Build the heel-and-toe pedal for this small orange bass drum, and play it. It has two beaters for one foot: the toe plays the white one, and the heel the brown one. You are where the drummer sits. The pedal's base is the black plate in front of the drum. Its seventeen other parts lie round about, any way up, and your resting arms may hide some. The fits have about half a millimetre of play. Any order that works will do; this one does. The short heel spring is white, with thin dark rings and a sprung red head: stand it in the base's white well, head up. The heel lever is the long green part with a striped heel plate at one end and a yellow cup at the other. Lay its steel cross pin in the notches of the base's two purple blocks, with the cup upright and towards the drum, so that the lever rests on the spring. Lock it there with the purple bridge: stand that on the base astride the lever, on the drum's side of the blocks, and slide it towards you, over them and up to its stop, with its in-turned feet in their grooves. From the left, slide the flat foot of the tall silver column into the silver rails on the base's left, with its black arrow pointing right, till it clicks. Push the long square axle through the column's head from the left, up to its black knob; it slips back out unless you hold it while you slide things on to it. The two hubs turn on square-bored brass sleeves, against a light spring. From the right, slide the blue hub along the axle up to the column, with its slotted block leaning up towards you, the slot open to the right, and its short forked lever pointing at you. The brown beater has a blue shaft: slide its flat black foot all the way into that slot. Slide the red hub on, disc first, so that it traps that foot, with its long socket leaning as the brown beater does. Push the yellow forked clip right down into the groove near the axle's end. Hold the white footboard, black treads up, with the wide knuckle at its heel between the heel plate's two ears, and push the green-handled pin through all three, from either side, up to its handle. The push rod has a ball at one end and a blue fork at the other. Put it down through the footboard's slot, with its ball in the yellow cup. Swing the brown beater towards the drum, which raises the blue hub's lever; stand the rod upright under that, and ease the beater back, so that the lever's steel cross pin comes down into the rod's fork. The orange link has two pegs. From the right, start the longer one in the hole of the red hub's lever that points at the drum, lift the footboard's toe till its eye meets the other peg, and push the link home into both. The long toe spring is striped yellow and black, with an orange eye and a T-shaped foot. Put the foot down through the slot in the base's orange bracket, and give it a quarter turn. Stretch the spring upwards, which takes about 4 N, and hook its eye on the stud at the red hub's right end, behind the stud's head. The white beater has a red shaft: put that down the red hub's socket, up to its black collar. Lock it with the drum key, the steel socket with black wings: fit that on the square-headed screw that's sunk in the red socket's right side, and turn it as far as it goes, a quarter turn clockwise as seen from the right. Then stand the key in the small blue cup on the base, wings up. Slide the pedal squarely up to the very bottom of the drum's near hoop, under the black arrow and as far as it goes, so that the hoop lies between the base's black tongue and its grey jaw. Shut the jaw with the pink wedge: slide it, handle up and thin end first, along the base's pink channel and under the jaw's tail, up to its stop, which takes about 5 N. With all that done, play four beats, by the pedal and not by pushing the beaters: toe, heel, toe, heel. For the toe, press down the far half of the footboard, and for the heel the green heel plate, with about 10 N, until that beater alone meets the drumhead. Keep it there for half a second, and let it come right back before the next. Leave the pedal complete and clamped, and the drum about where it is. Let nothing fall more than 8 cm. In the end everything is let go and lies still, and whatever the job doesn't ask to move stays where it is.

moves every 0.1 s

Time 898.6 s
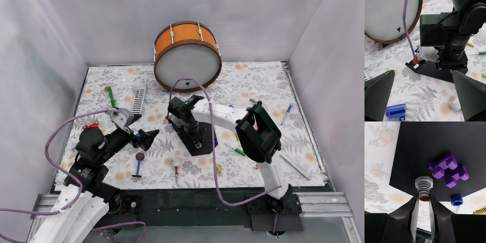C559 R514707345503600502562497579013 L469651342567508573574500432088

R500507502
R500506502
R499505502
R499504502
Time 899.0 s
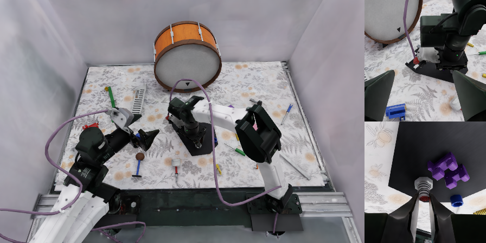C559 R514708345503600502562497579013 L469651342567508573574500432088

R499504502
R499504502
R499504502
R499503502
R499502502
R500500500
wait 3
R500500500500500500514
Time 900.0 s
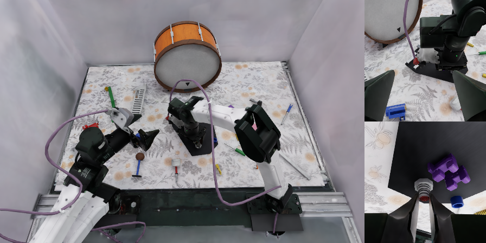C559 R514708345503600502562497578014 L469651342567508573574500432088

R500500500500500500513
R500500500500500500511
R502499499
R503499498
